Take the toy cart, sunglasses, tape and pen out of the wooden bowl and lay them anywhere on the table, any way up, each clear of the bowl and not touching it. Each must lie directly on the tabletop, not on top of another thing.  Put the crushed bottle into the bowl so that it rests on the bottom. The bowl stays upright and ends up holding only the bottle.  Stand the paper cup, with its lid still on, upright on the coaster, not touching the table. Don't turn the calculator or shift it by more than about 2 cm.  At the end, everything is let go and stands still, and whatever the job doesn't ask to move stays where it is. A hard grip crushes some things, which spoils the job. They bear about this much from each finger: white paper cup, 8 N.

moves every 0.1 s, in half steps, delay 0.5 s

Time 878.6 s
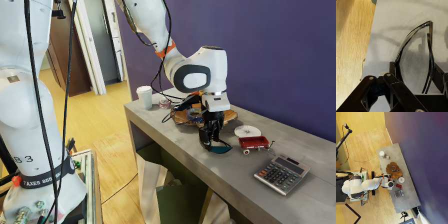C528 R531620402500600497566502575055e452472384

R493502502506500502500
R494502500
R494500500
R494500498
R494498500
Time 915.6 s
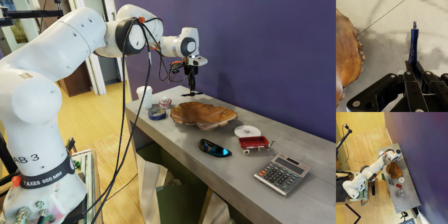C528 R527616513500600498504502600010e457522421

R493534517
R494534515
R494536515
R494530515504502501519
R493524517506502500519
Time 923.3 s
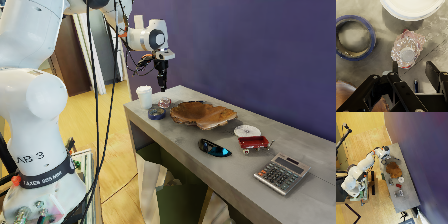C528 R488604510500600500518500598046e437487414

R499516502
R499516502
R498518501
R498520501
R498516499
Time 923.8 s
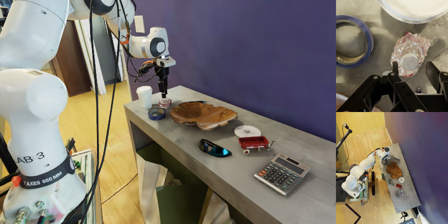C528 R488611510500600500518500598046e438490416

R500510500
hold
hold
hold
hold
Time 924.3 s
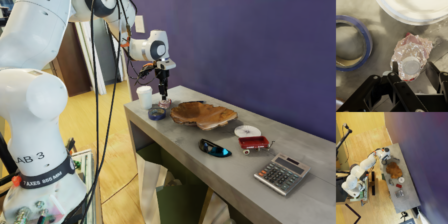C528 R488614510500600500518500598046e439492417

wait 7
R498500501499502502460
R498500499499500502460
R498500499500500500460
R498500499500500500468
R498500499498500499472
R498500499498500499472
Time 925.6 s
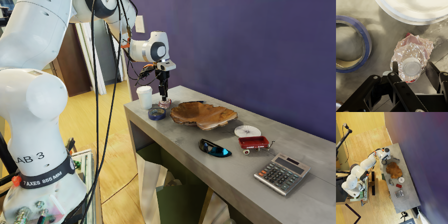C528 R488615510500600500519500598043e439492418

R501500498498500499472
hold
hold
hold
hold
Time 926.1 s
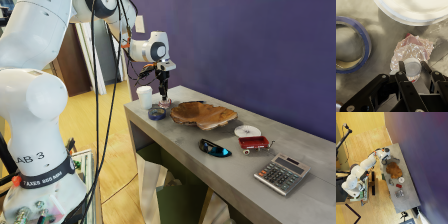C528 R488615511500600500519500598029e439492417

R499478498
R499456498
R508422494
R514394487
R532388475
R545394463
R539428465
R527460470
R512484478
R503496482498494499490
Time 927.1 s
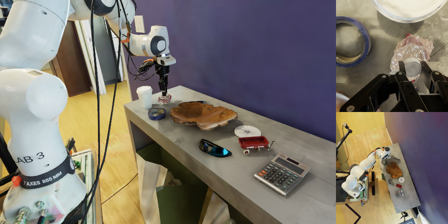C528 R489604512499600500519500598029e439489416

R500496485498494499490
R502496486
R501496488
R501496488
R500494492
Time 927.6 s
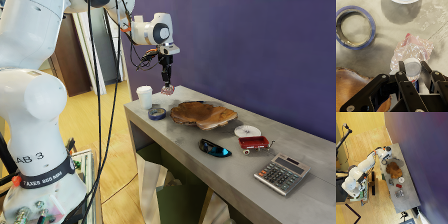C528 R494596509499600500521500598029e439485412

R500494494
R499496498
hold
hold
R501502502
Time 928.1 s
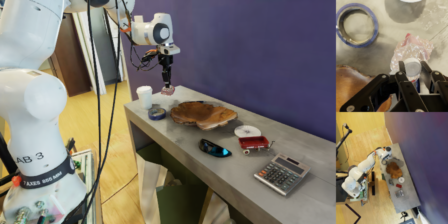C528 R494596508499600499519501598029e439485412

R501502504
R501502504
R501502504
R501502504
R501502504
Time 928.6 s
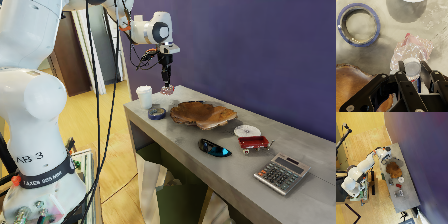C528 R494595507499600499519501598029e439484411

R501502504
R501502504
R501502504
R501502504
R501502504
R501502504
R519502484501512498490
R537502464500524500490
R553502442500534500490
R561500428502542501490
R559498421501544502490
R553492421503546503490
R546490421503548503490
R544490423503548503490
R544490423503548503490
R546492423503548503490
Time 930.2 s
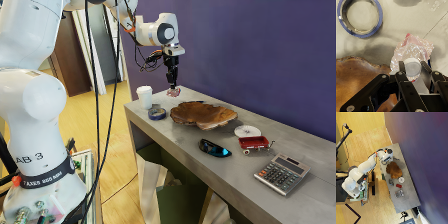C528 R504597499501600498535501594029e441483409

R546492423505548504490
R546492423505548504490
R545496425505548504490
R545498425505548504490
R544510429505548504490
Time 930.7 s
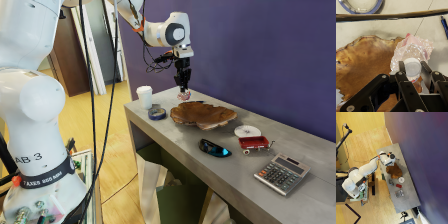C528 R516596485501600498559501581029e443480405

R541520433503546503490
R525516453503534503490
R513530468503526503490
R505542483503520503490
R504550486503518503490
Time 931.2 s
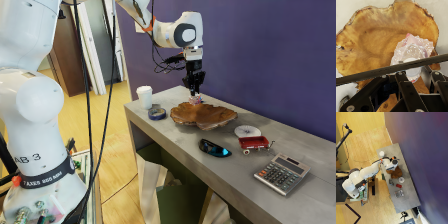C528 R528597471501600498579500562029e446479402

R502540492503514503490
R503536497504510501490
R500530500504508501490
R498528501504506501490
R496528501503506503490
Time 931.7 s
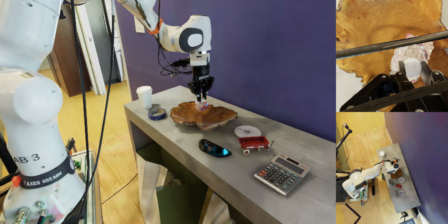C528 R532602463500600498587501549029e448480401

R495524503503506503490
R496524505503506503490
R496522505506504502490
R496524505506504502490
R495518505505504504522
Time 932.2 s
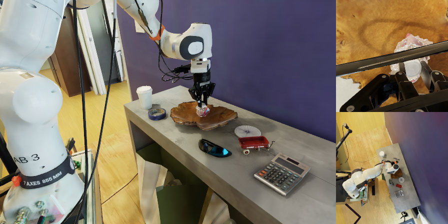C528 R532608462500600498588500548029e449482402

R495514505503504503522
R495512505503504503522
R496512505503504503513
R496508507505504504500
R498506508505504504500
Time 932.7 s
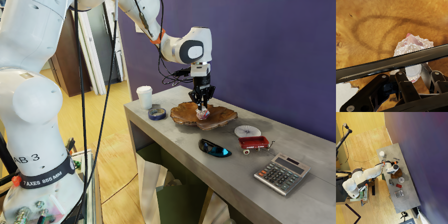C528 R532611462501600498588500547029e450483403

R498504506
hold
hold
hold
hold
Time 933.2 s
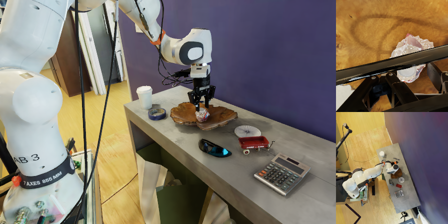C528 R532612462500600499589501546050e450484403

hold
hold
hold
hold
hold
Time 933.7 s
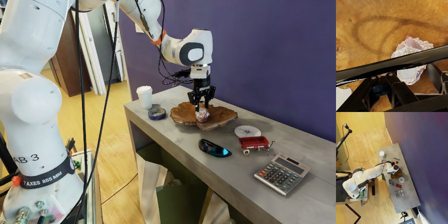C528 R532612463499600500589501545050e450484403

R502470501
R502440501
R479412507513502506538
R456394509523504513538
R426406511531504517535
R402428508532504519525
R388458509532502519515
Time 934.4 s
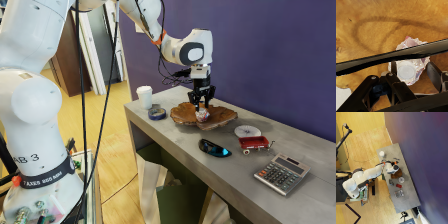C528 R532611464500600501589500546050e450482402

R383478509532502519506
R385488510533504517500
R390492509531504515500
R394490510532506513500
R394488510532504513500
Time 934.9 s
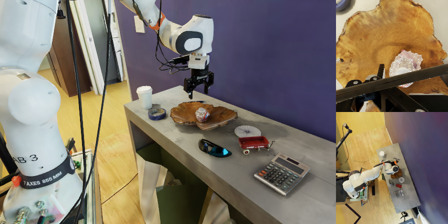C528 R525597470492598520590499543089e447475395

R395486511532504513500
R396486509532504513500
R398488509530504512500
R400488510530506512500
R400488510529506514500
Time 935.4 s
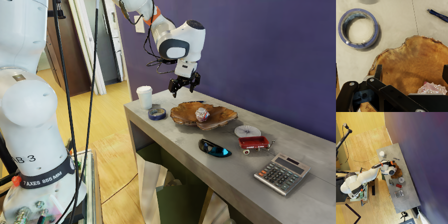C528 R507597476483589541591499541088e444470390

R401488512529504514500
R403490515529504514500
R402490519531502515500
R427490509524502511500
R438494514522500510500
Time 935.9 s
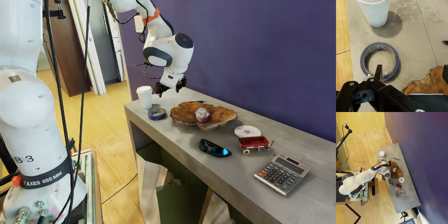C528 R490597482477576560593499537088e441468387

R448496517520500512500
R450500522520500512500
R461504514516500511500
R469510514512500509500
R475512514508500508500
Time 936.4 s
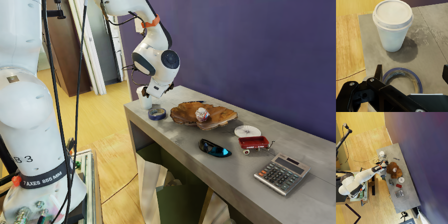C528 R476597487474563573594499534088e441467387

R479512515509500507500
R483510518507500506500
R486508519507500506500
R488508520507500506500
R488508520507500506500
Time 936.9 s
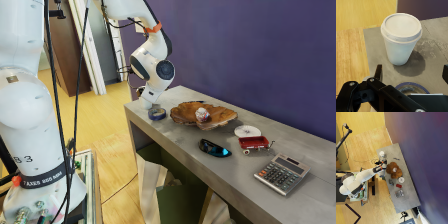C528 R470598491472555579594499533088e442469388

R489508518505498505500
R490506514503498505500
R493502509
R494500507
R493500504
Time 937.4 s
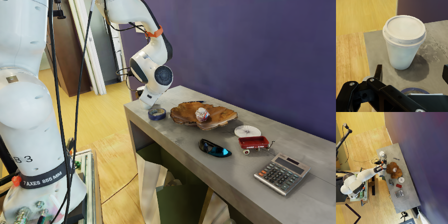C528 R468600494472552581594499533088e444470390

R493500502
R493500502
R496500501
hold
hold
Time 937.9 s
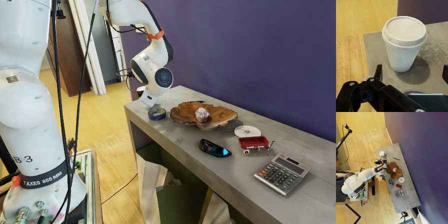C528 R468601496472551581594500533088e445472391

hold
hold
R494508515
R487518532
R479530552
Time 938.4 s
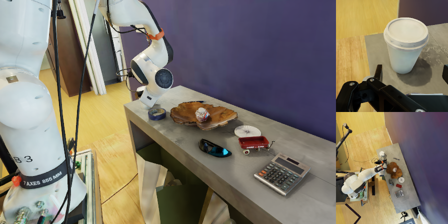C528 R467601496471550582594501534088e445473392

R473540567
R473550576
R478554573
R487546556
R493542548498502493500
R497536541498502493500
R499530535498502493500
R497526532498502493500
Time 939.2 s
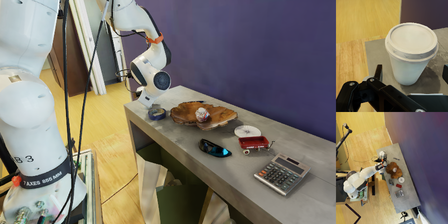C528 R462605506469548582594503534088e447477398

R498522524498502493500
R497520520498502493500
R497520518498502493500
R497518518498502493500
R497518518498502493500
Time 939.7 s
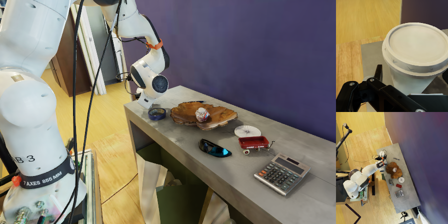C528 R460610514468548582594503534088e449483403

R498518516498502493500
R499516512496502493500
R500514506496502493500
R501510504496500493500
R499508502498500493500
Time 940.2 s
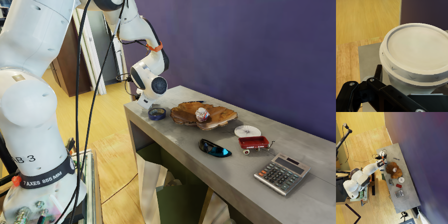C528 R459612517469547582594503534088e449485406

R499508502497500495500
R500508500497500495500
R500506500
R500504500
hold
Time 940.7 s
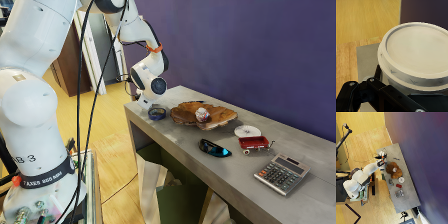C528 R459613518469548582594503534088e449487407

hold
hold
hold
R500500500500502500482
R500500500500502500482
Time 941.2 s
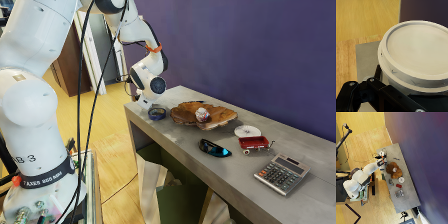C528 R459614518470549582594501534088e449487407

R500500500500500500485
hold
hold
hold
hold
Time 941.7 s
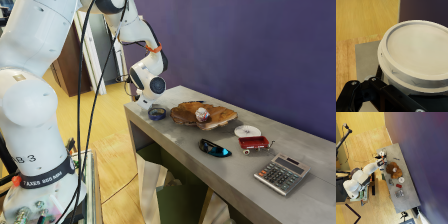C528 R459614518471549582594501533075e449487407

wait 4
R498486499
R498472499
R498448499
R499424498
R500402494
R497388489
R495392482
R492402475
R491434473
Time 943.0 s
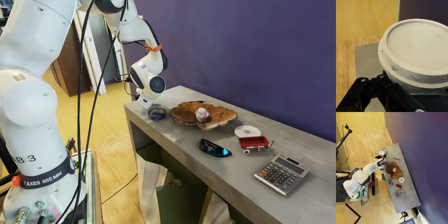C528 R459611520471549582594500534070e448485406

R491462471
R491482473
R492492475
R494494478
R497490482
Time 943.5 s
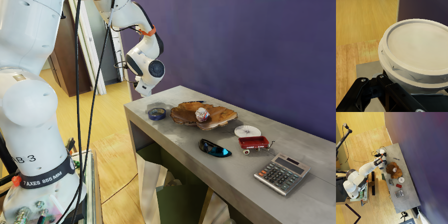C528 R460594522471549582594499534070e444478401

R497488489
R497490495
R496494499
hold
hold
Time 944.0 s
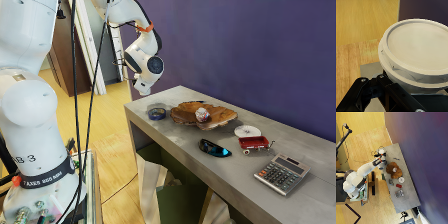C528 R459593519471550582594501534070e442475399

hold
R501502502
R501502502
R501502502
R501502504
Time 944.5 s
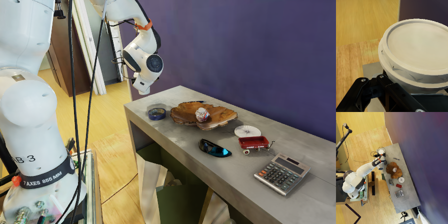C528 R458592518471550581594501533070e441474398

R501502504
R501502502
R501502502
R503502503
R501502502
R501504502
R501502502
R501502502
R503500503
R503500503
R503500503
R517500492
R530500481501502498500
R549500466501504498500
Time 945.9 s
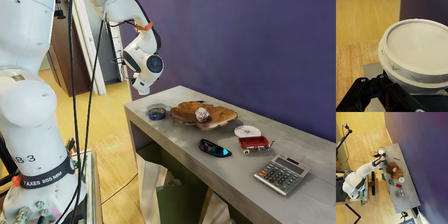C528 R458592518470549582594501534070e442474398

R563498453
R568498442500504500500
R567496436500506500500
R565494431499506502500
R561490430
R559486429498504501500
R559484429498506501500
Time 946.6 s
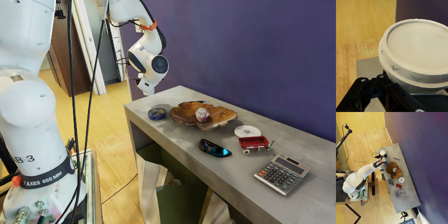C528 R468592514472549582595500532070e444474396

R558482431498506501500
R556482430499506502500
R558482431499506502500
R558484431499506504500
R558484431499506504500
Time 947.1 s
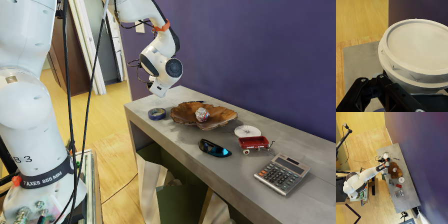C528 R483594503476549583596500528070e448474392

R558484433499506504500
R559484435499506502500
R561484438498506501500
R564482441499506502500
R565482443499506502500
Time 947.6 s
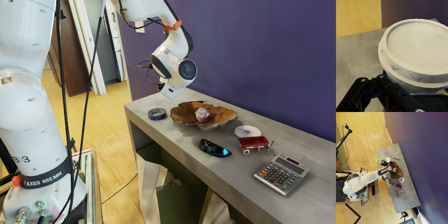C528 R497593492479549584597500525070e451473388

R569482444499506502500
R571484445499506504500
R573488447499506504500
R572490449499506504500
R573494452501506502500
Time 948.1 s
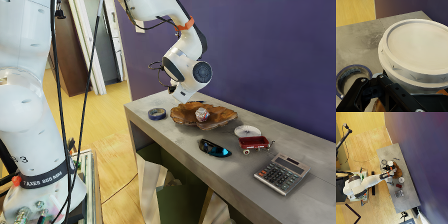C528 R511593480482550585598499521070e454473384

R573498452501506502500
R575498452501506502500
R578498451499506504500
R578498451499504504500
R579496453499504504500
